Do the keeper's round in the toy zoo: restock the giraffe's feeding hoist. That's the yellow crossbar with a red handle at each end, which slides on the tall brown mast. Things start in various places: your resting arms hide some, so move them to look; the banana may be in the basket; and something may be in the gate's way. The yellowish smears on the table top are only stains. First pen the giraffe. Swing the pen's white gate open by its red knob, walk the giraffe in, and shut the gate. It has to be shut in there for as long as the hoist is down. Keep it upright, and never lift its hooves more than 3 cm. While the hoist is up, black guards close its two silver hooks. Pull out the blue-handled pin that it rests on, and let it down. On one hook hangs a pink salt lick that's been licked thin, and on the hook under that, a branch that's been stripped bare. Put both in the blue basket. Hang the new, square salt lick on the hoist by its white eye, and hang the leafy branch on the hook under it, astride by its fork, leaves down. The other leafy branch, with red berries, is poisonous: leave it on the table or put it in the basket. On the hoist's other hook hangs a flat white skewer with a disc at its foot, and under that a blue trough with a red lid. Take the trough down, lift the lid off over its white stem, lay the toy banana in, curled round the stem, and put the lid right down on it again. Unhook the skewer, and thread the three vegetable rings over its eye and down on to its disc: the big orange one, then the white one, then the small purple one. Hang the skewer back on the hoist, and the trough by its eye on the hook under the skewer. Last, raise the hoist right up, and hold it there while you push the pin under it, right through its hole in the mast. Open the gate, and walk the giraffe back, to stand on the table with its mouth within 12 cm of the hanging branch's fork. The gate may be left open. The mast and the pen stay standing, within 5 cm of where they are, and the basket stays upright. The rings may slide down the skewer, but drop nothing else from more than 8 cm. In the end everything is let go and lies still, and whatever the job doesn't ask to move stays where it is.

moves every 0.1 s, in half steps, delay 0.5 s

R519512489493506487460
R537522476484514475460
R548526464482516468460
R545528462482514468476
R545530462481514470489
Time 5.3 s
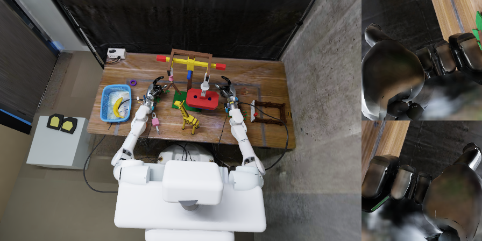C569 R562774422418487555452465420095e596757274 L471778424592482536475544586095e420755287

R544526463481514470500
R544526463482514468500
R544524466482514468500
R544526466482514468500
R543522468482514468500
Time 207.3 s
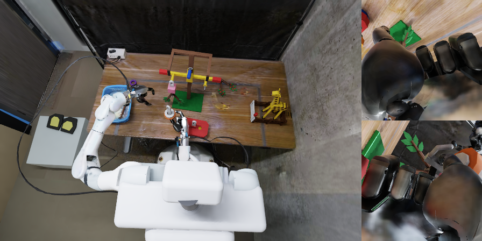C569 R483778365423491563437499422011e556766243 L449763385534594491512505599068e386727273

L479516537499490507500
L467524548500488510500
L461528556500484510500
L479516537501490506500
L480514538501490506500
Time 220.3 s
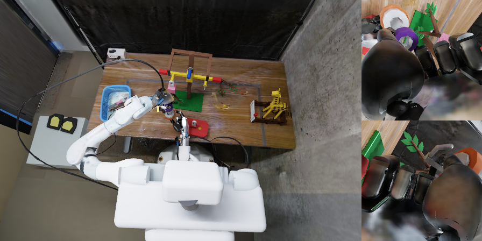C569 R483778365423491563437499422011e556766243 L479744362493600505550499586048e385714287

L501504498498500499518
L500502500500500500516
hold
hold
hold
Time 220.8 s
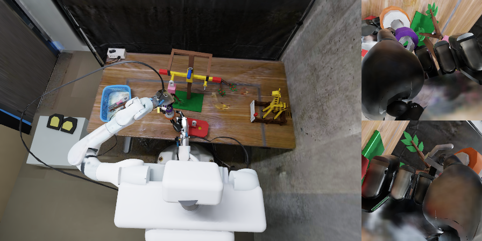C569 R483778365423491563437499422011e556766243 L479747362493600505550499587048e385716286

hold
hold
hold
hold
hold
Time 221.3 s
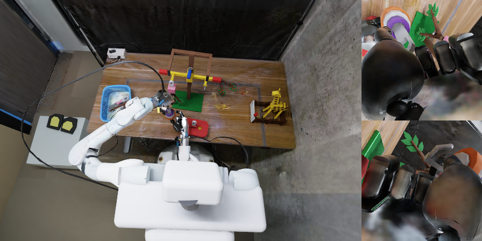C569 R483778365423491563437499422011e557766242 L479748362493600504550500587060e385717286

R514496473499494502493 L476500514
R526492447499490502493 L449500529
R537498430498490499493 L432498541503498500500
R527506450497494498493 L453500527e501514483
R529496454497492500493 L474496520507498501481e505526487
R533484447497488500493 L488486519514502498481
R544482438498488499493 L488482521517504498492
R546472447498486499493 L496480518521504499500
R548462461497482500493 L507478513525504497500
R549452470500484500493 L517476508525506497500
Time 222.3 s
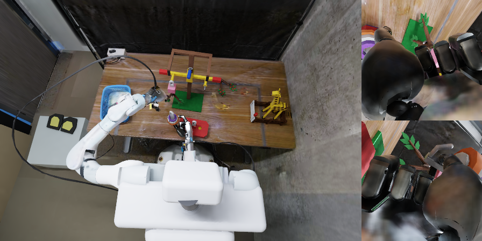C569 R488775355418490557443498418011e566764233 L469747368493600506551498586056e384717282

R550452488498484499493e563472481 L519480505524506498500
R548452507498482499493 L521478506526506500500
R552446518501484498493 L525478504525508497500
R549454531501484498493 L525480504525508497500
R547464544501484498493 L525482504524506498500
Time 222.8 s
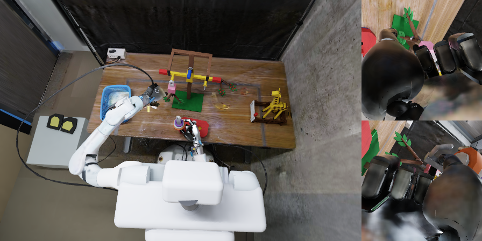C569 R498767344412490546454497411011e580759223 L469742373494597525553482583042e385722277

R548468555501486498493 L529482502524506498500
R546476561501486498493 L532482502525506497500
R543488565501486498493 L533484500525508497500
R544498570502488497493 L533486500522508497500
R529498548502494497493 L521494499511506499500
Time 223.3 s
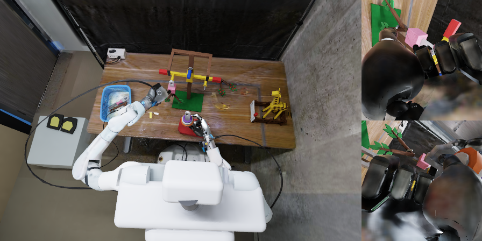C569 R510755348406489533468495406011e595754225 L473737376496588547557463573042e387728272

R527504547503496500493 L521494499514504498500
R531518552502492501493 L526488505521504499500
R540526569500492500493 L536490500522508497500
R526510548 L525494497514506498500
R523510546501494498493 L524496498512504497500
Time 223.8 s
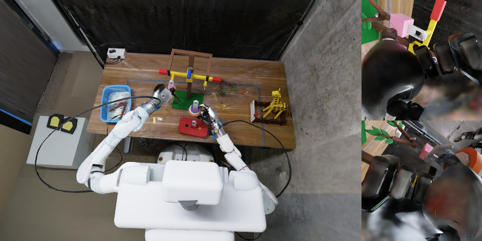C569 R520753361403490522479495402011e603754238 L479732378500576565560448560042e389733267

R526522551500490500493 L529488505520506498500
R538532568500492500493 L535488504522508497500
R526516548 L523496503514504498500
R510500526 L529494505520504498500
R501496506 L541484512532508497500
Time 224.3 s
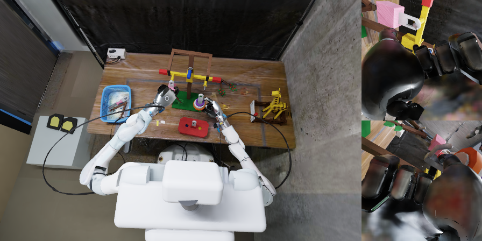C569 R526756372402490516485495401011e603755250 L484729379502564577562439549042e392737265

L553486513535510497500
L552488518535510497500
L535496510519508495500
L529498512517506495500
L529490515524504498500
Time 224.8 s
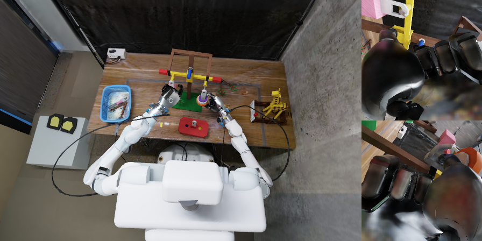C569 R531761381401490511489495401011e601756260 L491725381506546589564430532042e395741265

L532492515522506497500
L518496509511504499500
L513496510510502500500
L514492508513502500500
L515496510512504497500
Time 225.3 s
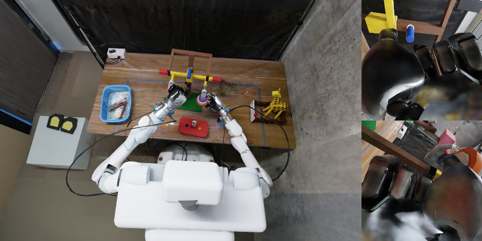C569 R531761381401490511490495401011e601756260 L501722384512522597564424509042e402748267

L514496508511504499500
L513496510511502499500
L513494510511502499500
L512496507508502499500
L506498505
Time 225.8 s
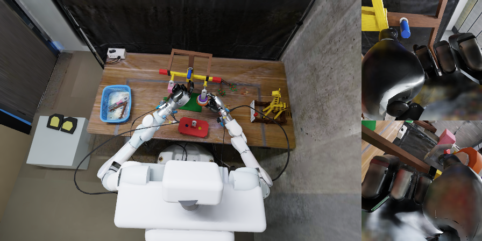C569 R531761381401489511490495401011e601756260 L505720386516509598564423497042e406751270

L503498502
hold
hold
hold
hold
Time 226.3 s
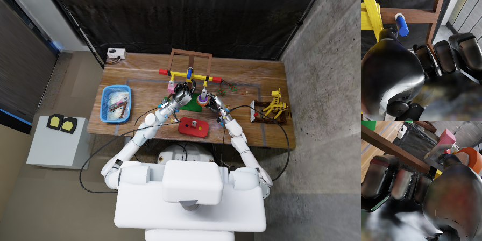C569 R531761381401489511490495401011e601757260 L508720388517501598564424489042e409753273

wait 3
R501502511500502500493
R503504522500506500493
R505504527
R504504524
R504506521
R502506520
R502508520
R502508520
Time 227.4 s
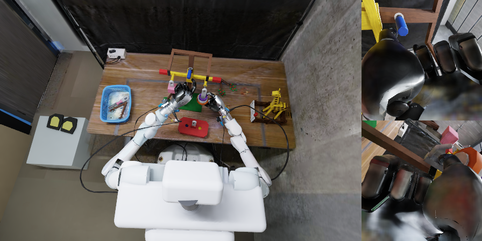C569 R532761384401489513487495401011e600757261 L509719388518500598564424489042e410753273

R503504512
R501504511
R501506511
R501508511
R501510508
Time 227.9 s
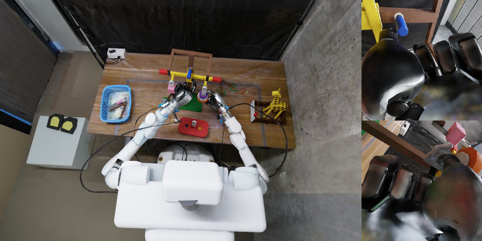C569 R532764389401489513487495401011e598758266 L509719388518500598564424489042e410753273

R501512506
R499512504
R499506502
hold
hold
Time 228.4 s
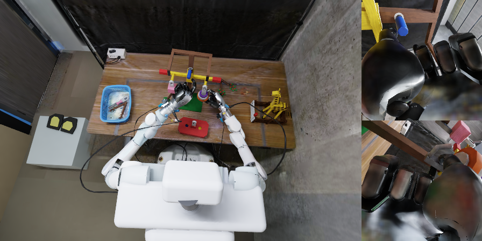C569 R533765391401489513487495401011e597758269 L509719388518500598564424489042e410753273

hold
R500500500500502500519
R500500500500502500519
R498502499500500500513
R501506498
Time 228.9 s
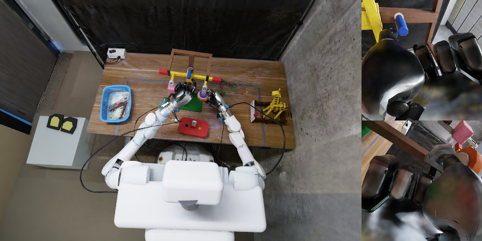C569 R533767392402489514487495401011e595758270 L509719388518500598564424489042e410753273

R501508498
R500506500
R500506500
R524506498
R548506497
R561510487499504494510
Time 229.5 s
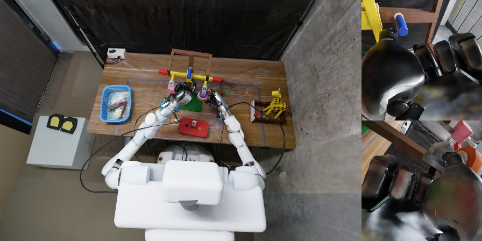C569 R533766392402489514487496401023e596758270 L509719388518500598564424489042e410753273

R557518473499506489510
R527530450496508482506
R502538433497508475500
R489536430496506476500
R490536431494506478500
R491534427496508476500
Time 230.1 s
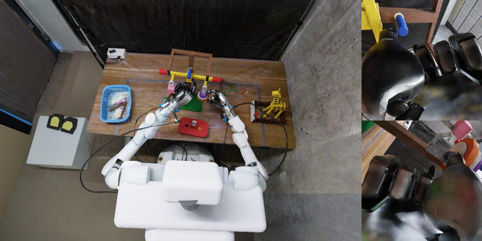C569 R541766390402490515486497401030e599757267 L509719388518500598564424489042e410753273

R490534431496506479500
R487536429494506478500
R485536428497510475500
R485530432497508478500
R478534434496506479500
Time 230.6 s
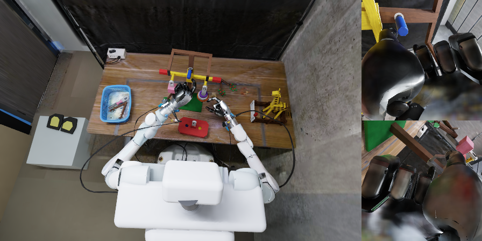C569 R541772377403510522478499403033e607752252 L509719388518500598564424489042e410753273

R476532440496506479500
R476526443495506481500
R486518463497504488500
R485514470497504490500
R486516476499504489500
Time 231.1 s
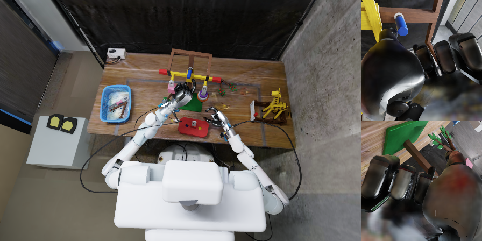C569 R538779363409529529470503405033e612746237 L509719388518500598564424489042e410753273

R480514474499502492500
R483514479498502493500
R486512482498502493500
R488508483499502494500
R490508484498502496500
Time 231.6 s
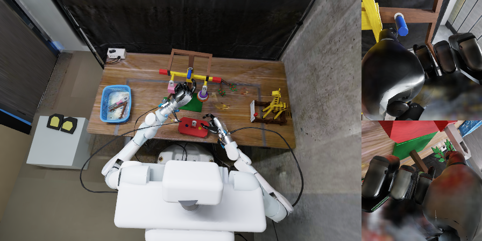C569 R534783354415542533467506406033e613742229 L509719388518500598564424489042e410753273

R488510486498502496500
R488510486499502494500
R493508489
R498504493
R500502497
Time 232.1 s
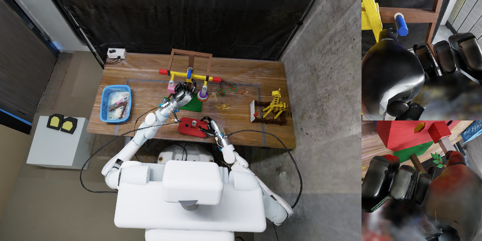C569 R530785350419547534465508407033e612742226 L509719388518500598564424489042e410753273

R500502497
R501504498
R501504498
R501504498
R501504498
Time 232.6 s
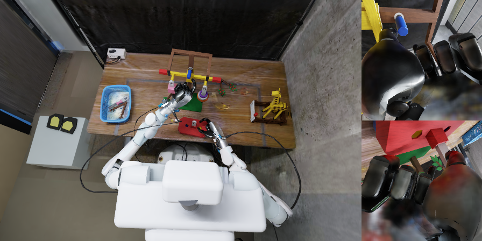C569 R529786349420549535465509407033e611742225 L509719388518500598564424489042e410753273

R501504498
R501504498
R500504497
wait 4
R485512506
R468522515498502499500
R462520519
R465510518
R476508517
R480508515
R487502510502500501466
R493498505502500501466
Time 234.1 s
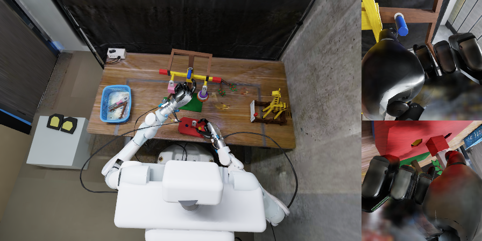C569 R525790349421550535464508407033e609745226 L509719388518500598564424489042e410753273

R500498503500500500493
R503502502500500500494
R503502502500500500494
R505504504498502499495
R505506504
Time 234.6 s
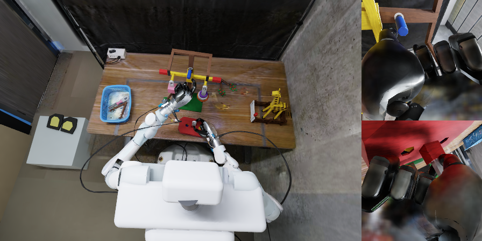C569 R520792352420549535464508407010e605749228 L509719388518500598564424489042e410753273

R503506502
R503504502
R504482501
R504460501
R502440501
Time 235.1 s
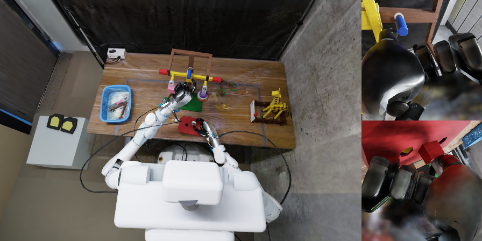C569 R520792352420549536464508407007e605749228 L509719388518500598564424489042e410753273

R497430500
R497454500
R499478502
R502494501
R500494503
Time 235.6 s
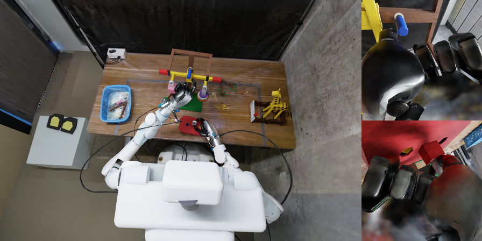C569 R520789352421550535463507407006e606748228 L509719388518500598564424489042e410753273

R499494502
R499492502
R499492502
R499492502
R499492502
R499492502
R499494502
R499496502
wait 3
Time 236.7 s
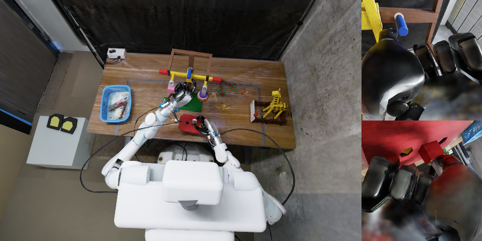C569 R520782352421550536463508407006e607747227 L509719388518500598564424489042e410753273

hold
R511494529499498502497
R522492556494498501497
R530490562
R531486565497500500497
R527492559
R529490561497502500497
R518490539
R514492531498500499497
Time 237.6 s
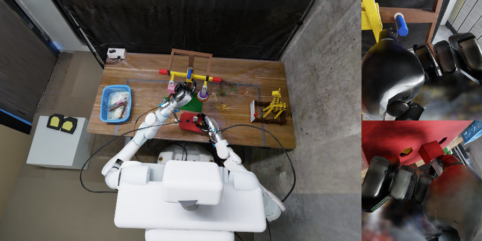C569 R522781358420550533464505407006e607748231 L509719388518500598564424489042e410753273

R513496528
R517496531497500500497
R513496528
R513498523
R511498519
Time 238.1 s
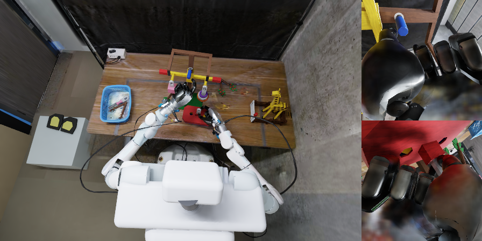C569 R527780369419551531465501406006e608750239 L509719388518500598564424489042e410753273

R508498516497500500497
R506496518
R510496520
R507498513
R505498507
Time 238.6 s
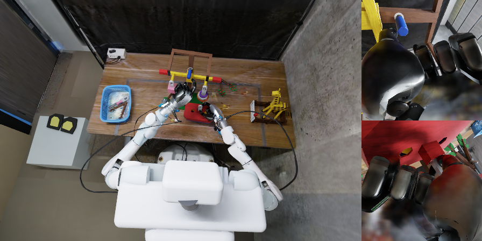C569 R530779374419551530465500406006e608751243 L509719388518500598564424489042e410753273

hold
hold
hold
R503498512
R503498522500498500497
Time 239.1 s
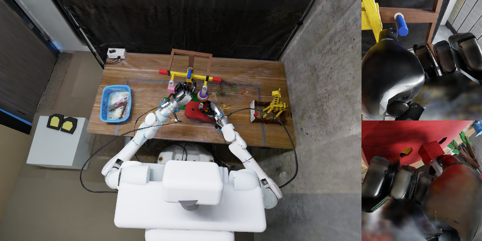C569 R531779377419551529465498406006e608751246 L509719388518500598564424489042e410753273

R505500527
R504502524
R502504520
R499508517
R499510517
R501510518
R501506511
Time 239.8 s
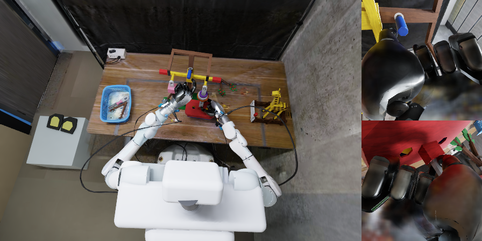C569 R532779381419551528466498406006e608752249 L509719388518500598564424489042e410753273

R500506510
R498510509
R500512510
R499512507
R501514506
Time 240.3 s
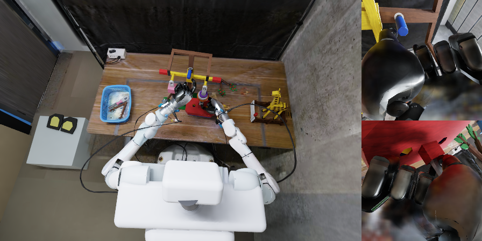C569 R532781385419551528466498406006e607753252 L509719388518500598564424489042e410753273

R500514503
R500508500
hold
hold
hold
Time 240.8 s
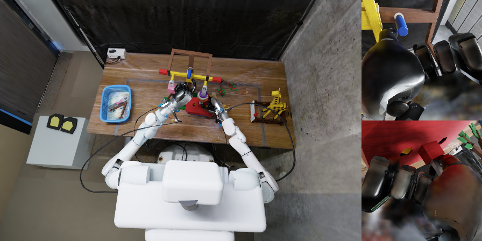C569 R532783387419551528466498406006e606753254 L509719388518500598564424489042e410753273

R500502500500500500525
R500502500500498500525
R500502500500498500516
R503508500
R503508500
R501508498
R501506498
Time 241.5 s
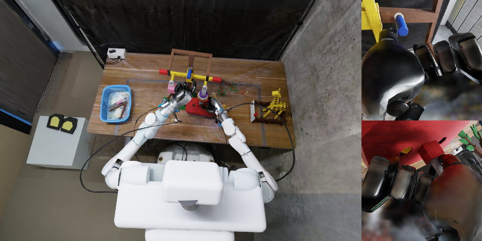C569 R532783387419551528467499406016e606754254 L509719388518500598564424489042e410753273

R525490491
R548476484
R567458489501500508523
R571452494502498517523
R571446510506496525513
R568442523508496532500
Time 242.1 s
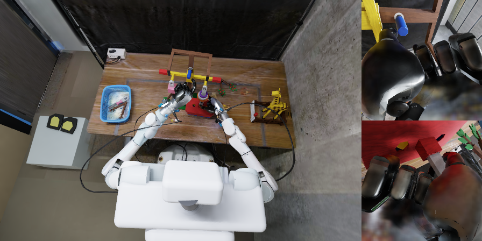C569 R532783387418551528467499406025e607753254 L509719388518500598564424489042e410753273

R564438532509496537500
R561430535510496539500
R556424536512496537500
R548422535512496537500
R540416534510494539500
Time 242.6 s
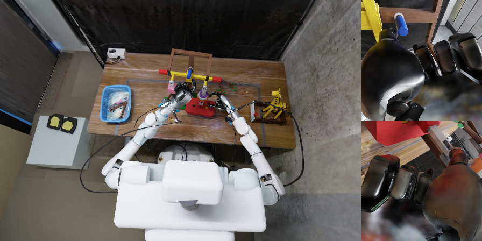C569 R546769386411536526471498404047e611749252 L509719388518500598564424489042e410753273

R535412533510494539500
R529408528513496538500
R523406526513496538500
R512444517507496523500
R504478508502498507500
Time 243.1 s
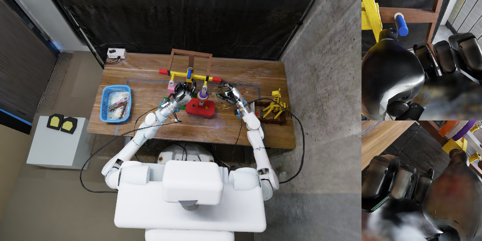C569 R558751393402502522478497402047e607752260 L509719388518500598564424489042e410753273

hold
hold
hold
hold
R476502504 L501500518
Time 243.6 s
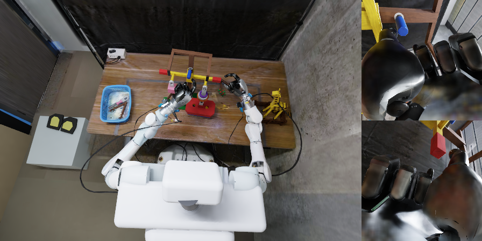C569 R564733398405474517483500402047e602755269 L509719388518500598564424489042e410753274

R458502508 L503500532
R449504506 L504500536501502498500
R458502505 L507500531
R465500506 L505500527
R471500505 L504498521
R475500503 L503500515
R483500502 L503502510
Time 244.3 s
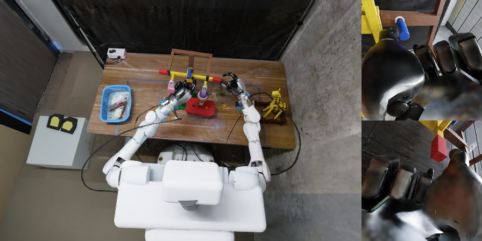C569 R559733399405475517482500402047e601756269 L509719392518500598563423488042e411754276

R483500502 L503502510
R483500502 L504502511
R480500502 L504502511
R482500504 L504502511
R488500503502500501460 L504502508500500500460
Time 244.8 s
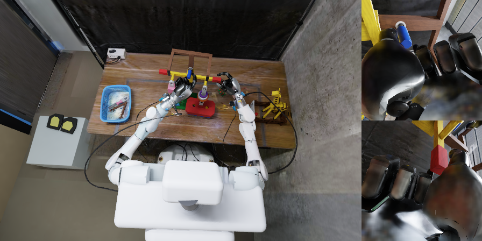C569 R553733400405474517482500402047e598757270 L509719397518499598563423488042e413754281

R493500499502500501460 L503502502500500500460
R497502500500500500476 L503502500500500500486
R497502500500500500483 L500502500500500500487
R497502500500500500483 L500502500500500500487
R497502500500500500483
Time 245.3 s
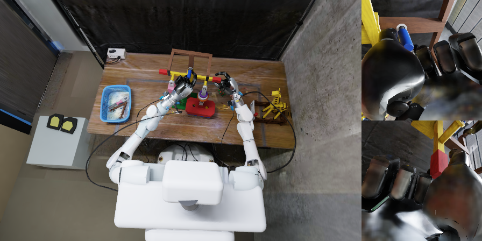C569 R550733401405474517482500402036e597757271 L510719400518499598563423488030e414754283

R497502500
R497502500
R497502500
hold
hold
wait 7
